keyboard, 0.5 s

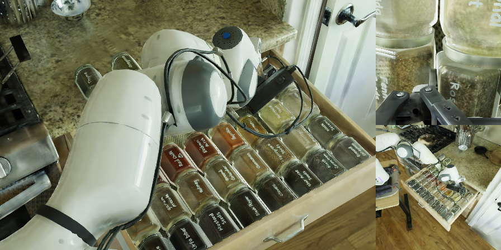R 207 969 974, 36 88 31, -76 47 -45, 60. Camera 852, 0 74 67, 100 0 0

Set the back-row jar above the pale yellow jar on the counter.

> a6 r53 s6 i6 j3 x40
